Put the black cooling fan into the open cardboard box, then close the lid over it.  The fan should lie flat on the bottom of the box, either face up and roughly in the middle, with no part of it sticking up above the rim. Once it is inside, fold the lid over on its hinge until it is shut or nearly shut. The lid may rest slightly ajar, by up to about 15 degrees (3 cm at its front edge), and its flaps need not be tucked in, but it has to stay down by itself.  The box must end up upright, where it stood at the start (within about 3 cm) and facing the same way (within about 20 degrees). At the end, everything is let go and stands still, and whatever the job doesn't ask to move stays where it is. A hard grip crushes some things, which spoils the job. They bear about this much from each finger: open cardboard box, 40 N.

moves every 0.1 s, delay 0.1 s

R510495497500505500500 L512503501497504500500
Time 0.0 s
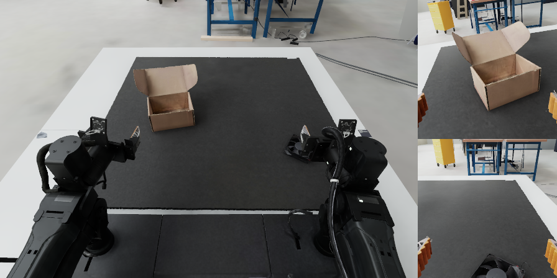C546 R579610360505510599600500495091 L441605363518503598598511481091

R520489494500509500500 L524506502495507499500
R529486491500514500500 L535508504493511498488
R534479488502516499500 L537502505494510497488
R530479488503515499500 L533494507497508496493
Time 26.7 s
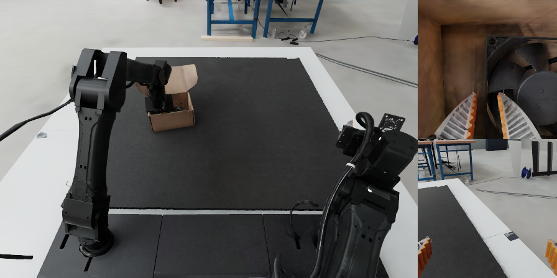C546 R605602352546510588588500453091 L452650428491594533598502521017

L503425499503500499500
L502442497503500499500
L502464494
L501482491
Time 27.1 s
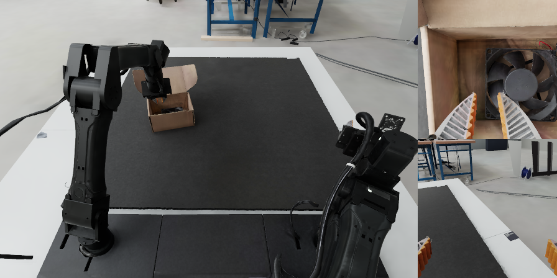C546 R605602352546510588588500453091 L452634429491593535598501521017

L502487494
L503486497
L503485499503500500500
L503485500503500499500
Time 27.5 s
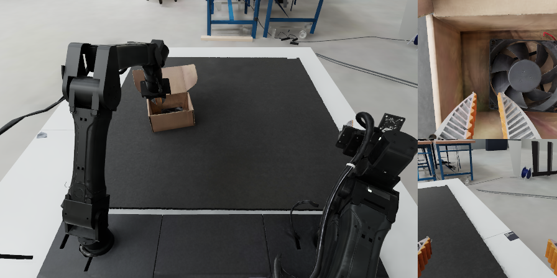C546 R605602352546510588588500453091 L452634427491594532598503521017

L502487501503500500500
L501491501
L500497501
L500501500
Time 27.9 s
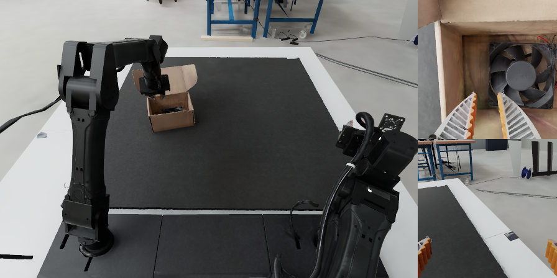C546 R605602352546510588588500453091 L452630427491594534598501521017

hold
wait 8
L495490502500501498500
L491480504501502495500
L483462508502504492507
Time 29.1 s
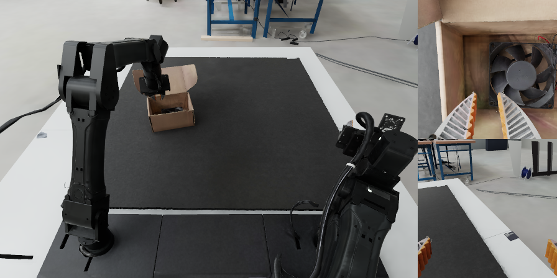C546 R605602352546510588588500453091 L452629427491594534598502521017

L475448512502505489507
L464443515503507485511
L460449514503510483508
L462475509501514482512
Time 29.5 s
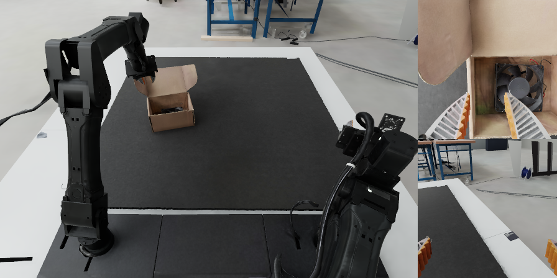C546 R605602352546510588588500453091 L442611434500591542598491520028

L467499507499517482509
L482517504497516485505
L492525505499518485500
L497523506503520484500
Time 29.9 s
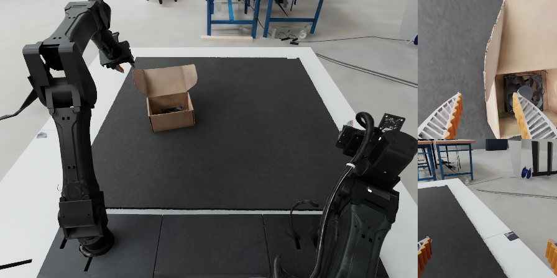C546 R605602352546510588588500453091 L427605437516588545596477512038

L504526511505518485500
L508532515505515488500
L509531514503510491500
L512529515503508494496
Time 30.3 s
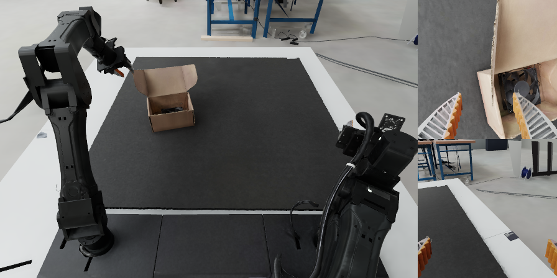C546 R605602352546510588588500453091 L426610438530585544594466500038

L512524515503506495500
L512522514502505496500
L510523513501504497500
L510522510500504497500
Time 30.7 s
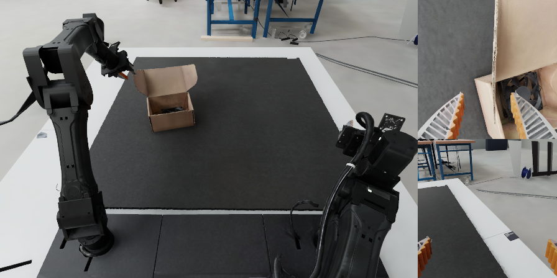C546 R605602352546510588588500453091 L428614441533583545593464497035

L509520509500504497492
L508519509500503497492
L507520509500503497495
L508520510500503497500
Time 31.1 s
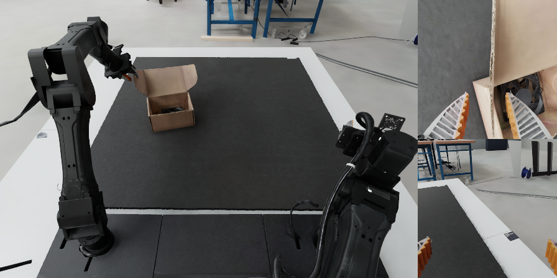C546 R605602352546510588588500453091 L429616442533583544593464496028

L507518509500502497500
L506515508501502497500
L505512507501502497500
L504512506501502497500
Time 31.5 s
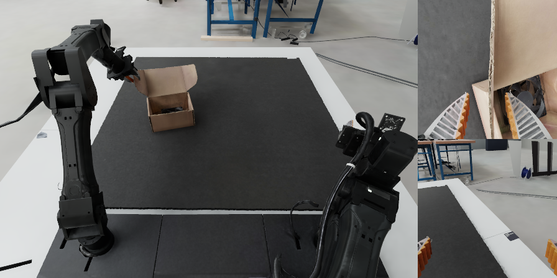C546 R605602352546510588588500453091 L430618443534583544593464495027

L504512504500502497500
L504513503499502497479
L504512502499502497479
L503511501499501497491
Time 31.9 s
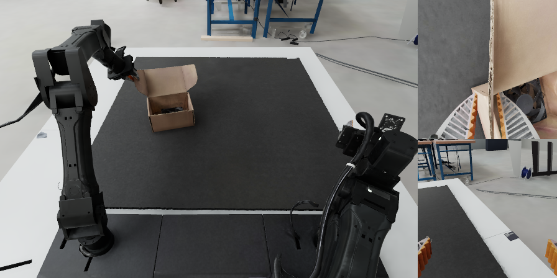C546 R605602352546510588588500453091 L430619444535582545593464495010

L502507500
L501507499
L501507497
L500506497
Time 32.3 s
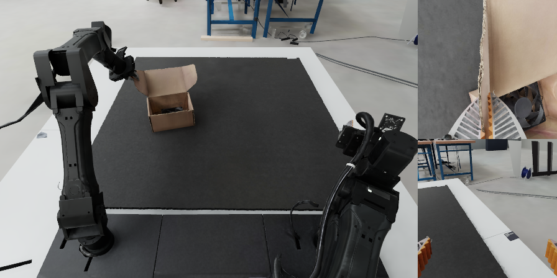C546 R605602352546510588588500453091 L431620445536581546592462493003

L500506496
L500506496
L501505496
L500505496
L501504496
L500504496
L500503497
L500503498
L500502498
L500502498
L500502498
L500501498
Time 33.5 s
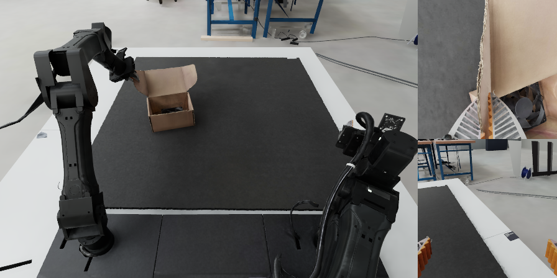C546 R605602352546510588588500453091 L431621445537581546592462493003

hold
L501500496503500502500
L501500494507500502500
L502498490514500504500
L503497488518500506500
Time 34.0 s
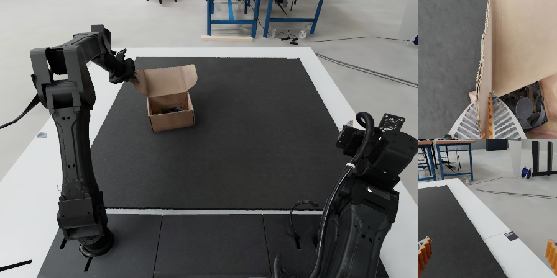C546 R605602352546510588588500453091 L431621444537579549592462492003

L503496489522500507500
L502495493524500508500
L501495495526499509500
L501495496527499509500
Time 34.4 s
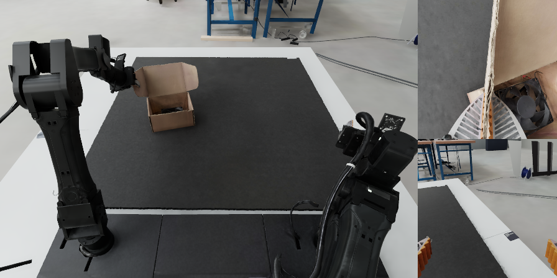C546 R605602352546510588588500453091 L433622437536569563593467484003

L501495496527498509500
L500495496527498509500
L500495496527498509500
L500495496528498509500
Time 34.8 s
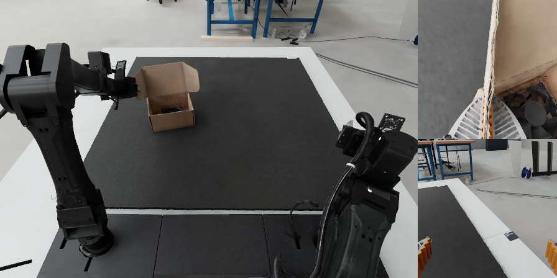C546 R605602352546510588588500453091 L434623433532554578595477476003

L500495496526497508500
L500494496525497507500
L499492499520497506500
L498490502516498504500
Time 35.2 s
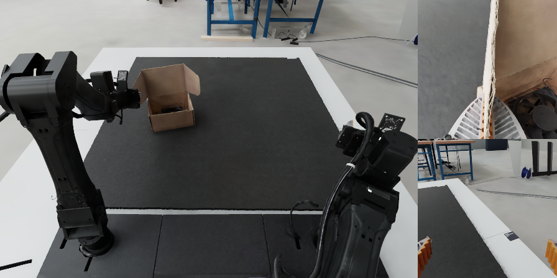C546 R605602352546510588588500453091 L435625429529536588596489473003

L497489504511498503500
L497489504507498502500
L497489504505498502520
L497489504504498502520
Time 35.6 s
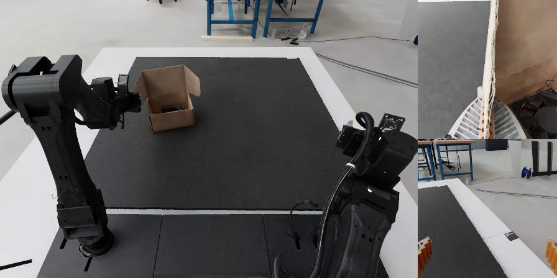C546 R605602352546510588588500453091 L435627429529531591596492472007

L497484506506498502511
L497473509510498502500
L497471509511499501500
L498472509510500501500
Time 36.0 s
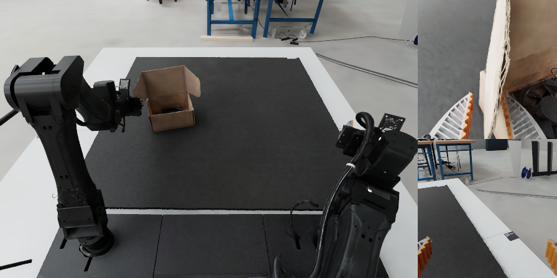C546 R605602352546510588588500453091 L435631428526536590596492475022

L495471495509500501500
L492472481507500501500
L493464473503500500500
L492462471498500499500
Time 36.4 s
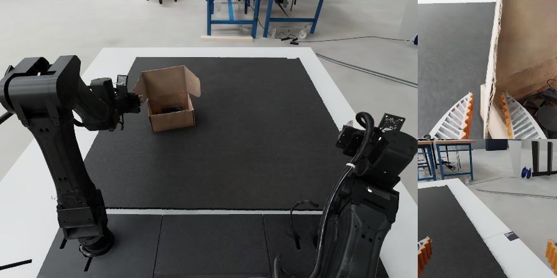C546 R605602352546510588588500453091 L434624426526529592597494475022

L498454488490500497500
L506454500483500496500
L516463519476501495500
L522474527471500494500
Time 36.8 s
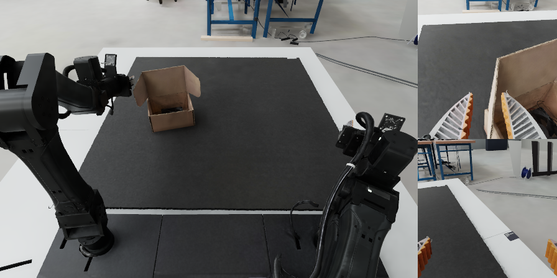C546 R605602352546510588588500453091 L433601425524528593597495476022

L526499527467500494500
L522523525465498494500
L518539522464497495500
L510541509471497497500
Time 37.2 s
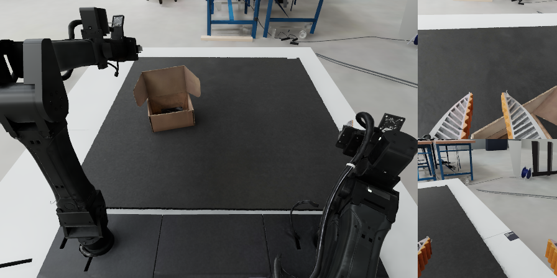C546 R605602352546510588588500453091 L442586439528540587596487475022

L511534511473497497500
L514528515473496497500
L514522520476496498500
L513532512476496498500
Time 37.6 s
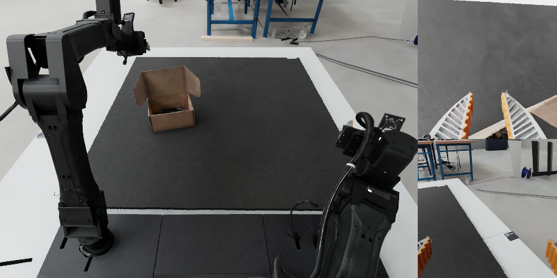C546 R605602352546510588588500453091 L446588448527555579596481480022

L509544502474496499500
L506548504478496499500
L506551508483497499500
L506553508487497499500
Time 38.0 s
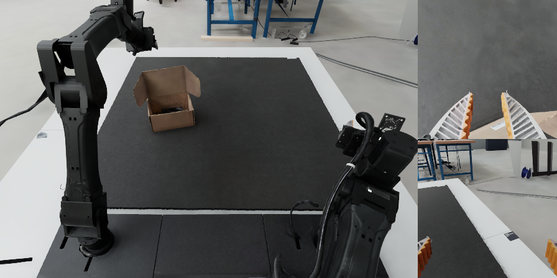C546 R605602352546510588588500453091 L450593454526565572596478485022

L508548510490498499500
L508538500493499499500
L507528490496499499500
L506521479497499500500
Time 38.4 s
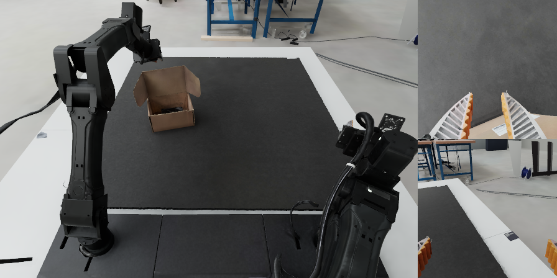C546 R605602352546510588588500453091 L453607456525571566597477488022

L506507473
L508503467
L509505465
L510509462
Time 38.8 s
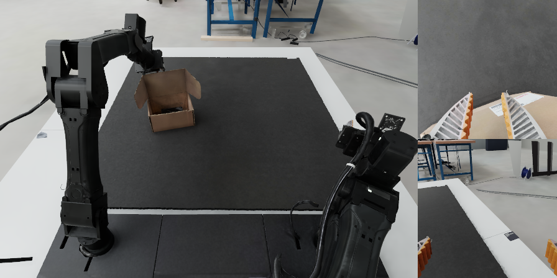C546 R605602352546510588588500453091 L455612447525572564597478488022

L509511462
L507506473
L506509477502498498500
L505513478503498498500
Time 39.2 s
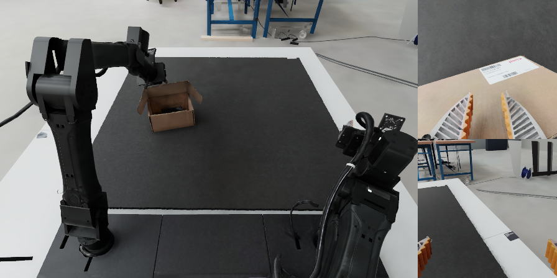C546 R605602352546510588588500453091 L458617435525573563597477488022

L504516478
L504519479
L504517485
L503517484
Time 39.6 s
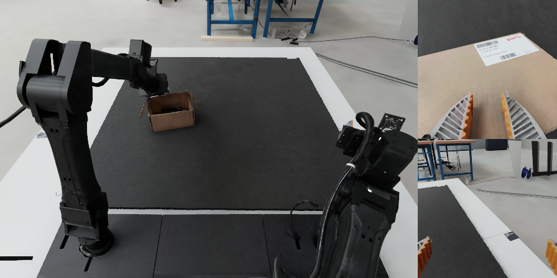C546 R605602352546510588588500453091 L460624428525573564597477488022

L503510490
L502508493
L501506495
L501510493
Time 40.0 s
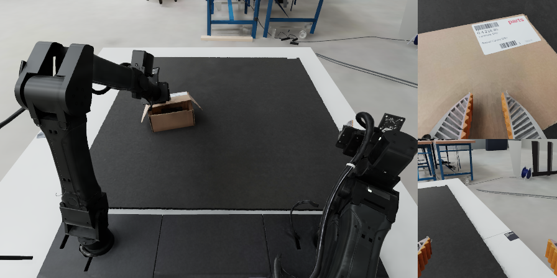C546 R605602352546510588588500453091 L461629424525572565596477488022

L500510492
L500509493
L500508494
L500509494
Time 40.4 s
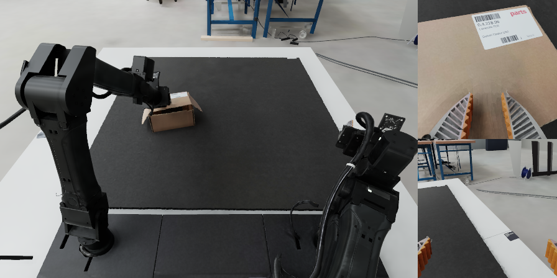C546 R605602352546510588588500453091 L461631423526571565596477488022

L500510494
L500511493
L500510494
L500509494
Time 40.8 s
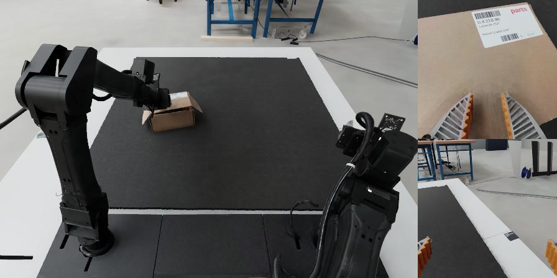C546 R605602352546510588588500453091 L461633423526570566596477488022

L500508495
L500508495
L499508494497499500500
L499508494497499500500
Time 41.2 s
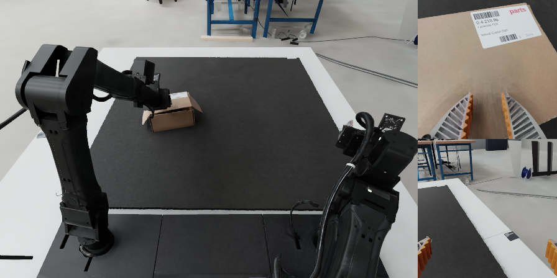C546 R605602352546510588588500453091 L461633423526570567596476488022

L499508495
L499505496
L500503498
L500503498
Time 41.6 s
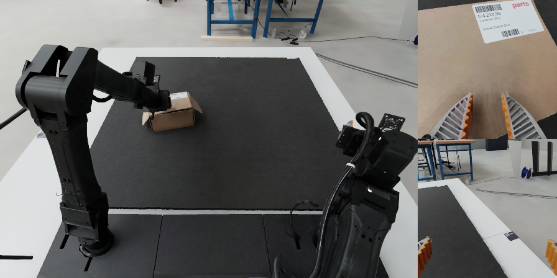C546 R605602352546510588588500453091 L461634422525571566596476489022

L500503498
L500503498
L500503498
L500502499
L500502499
hold
L499491498
L499480497
L496464488500500500524
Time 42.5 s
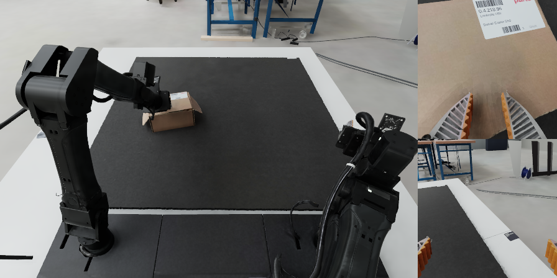C546 R605602352546510588588500453091 L461635421525572565597476489022

L493448481502500500524
L490437474504500499539
L487439467503501499527
L487454463500501500533
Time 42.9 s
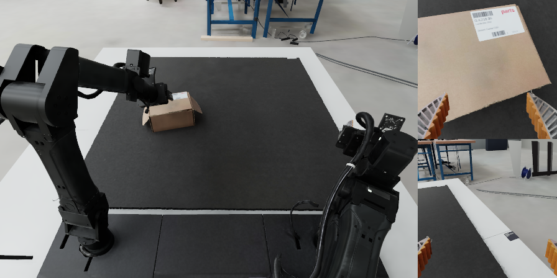C546 R605602352546510588588500453091 L460621415525571566596476489064

L486467464497500501520
L490484475497501501511
L494494485497501501500
L496500493
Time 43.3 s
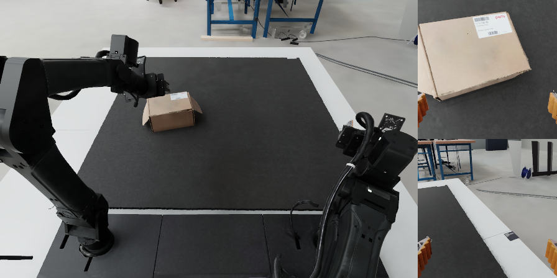C546 R605602352546510588588500453091 L457609406525570567597476490090

L497500496
L497498498
L497497499
L498496500
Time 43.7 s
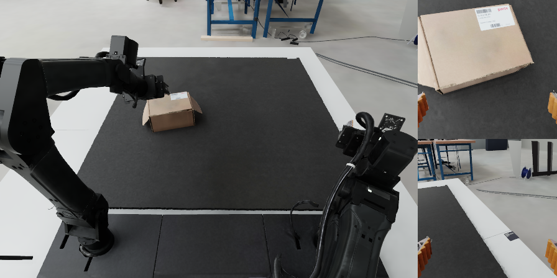C546 R605602352546510588588500453091 L456610405524572565597476490090

L500495500
L501495500
L501496500
L500497501
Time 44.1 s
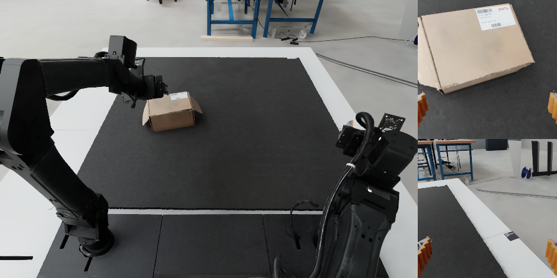C546 R605602352546510588588500453091 L456610405525572565597477489090

hold
hold
hold
hold
